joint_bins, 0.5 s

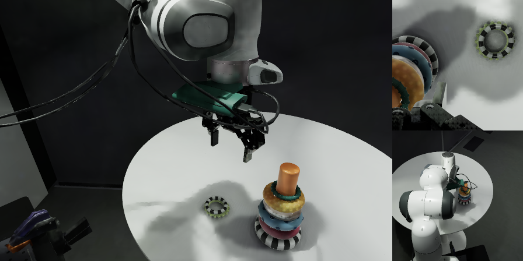R joints -7 15 -14 -116 4 130 -23, 556 -208 190, -1 0 -100, -2 100 0, 88. Camera 193 -489 500, 60 64 -48, 72 -69 -3

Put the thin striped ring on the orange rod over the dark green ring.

130 144 134 111 133 161 130 255
